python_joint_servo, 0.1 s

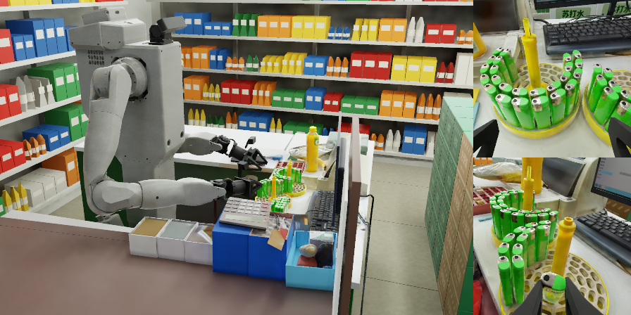R joints -11 -37 52 104 -23 0 7, 486 52 104, 55 82 -15, 84 -54 12, 18. L joints -31 4 2 -126 4 26 -1, 445 238 119, 93 -1 -36, -2 -100 -2, 89. Camera 1004 -1660 877, -32 88 -34, 94 34 0
right.servo_j([-0.194, -0.648, 0.907, 1.820, -0.405, 0.003, 0.115])
right.gripper.move(0.018)
left.servo_j([-0.547, 0.077, 0.029, -2.194, 0.069, 0.453, -0.012])
left.gripper.move(0.089)

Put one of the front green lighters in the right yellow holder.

right.servo_j([-0.192, -0.642, 0.912, 1.815, -0.399, -0.001, 0.111])
right.gripper.move(0.006)
